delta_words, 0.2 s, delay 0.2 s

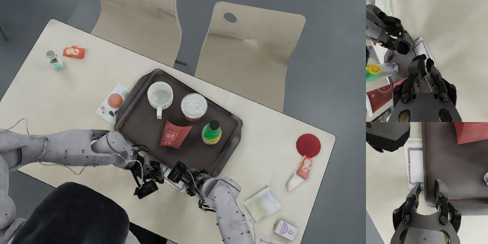R 22 1511 129, -42 86 29, 55 -1 84, 35. L -78 1483 131, 65 69 -33, -75 52 -40, 0. Camera 1530, 0 98 22, 100 0 0

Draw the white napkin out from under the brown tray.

R up 1 near 2 tipaway 0 close 35 L right 0
